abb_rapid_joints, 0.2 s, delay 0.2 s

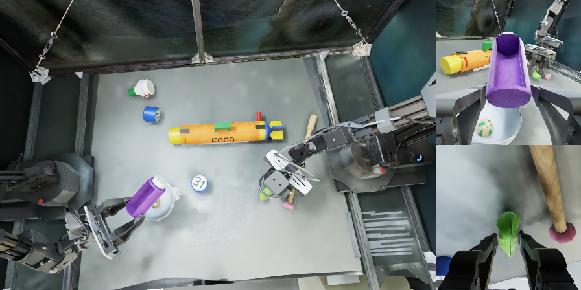R joints -2 -6 61 68 21 -100, -66 -179 26, -33 42 -85, -80 -61 1, 27. L joints -70 14 58 -101 -90 2, -101 201 130, 49 -87 -7, -82 -49 30, 52. Camera -181 -17 835, 32 -1 -95, -9 -100 -1
T_ROB_R: MoveAbsJ [-2.0,-6.0,60.8,67.8,20.6,-100.1], vmax, fine, tool0;
T_ROB_R: g_MoveTo 26.8;
T_ROB_L: MoveAbsJ [-69.8,13.5,57.6,-100.7,-89.8,2.0], vmax, fine, tool0;
T_ROB_L: g_MoveTo 52.1;

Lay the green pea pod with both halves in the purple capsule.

T_ROB_R: MoveAbsJ [-1.8,-7.3,60.4,64.1,21.0,-96.0], vmax, fine, tool0;
T_ROB_R: g_MoveTo 9.1;
T_ROB_L: MoveAbsJ [-57.3,3.2,60.9,-84.5,-75.8,15.4], vmax, fine, tool0;
T_ROB_L: g_MoveTo 35.2;
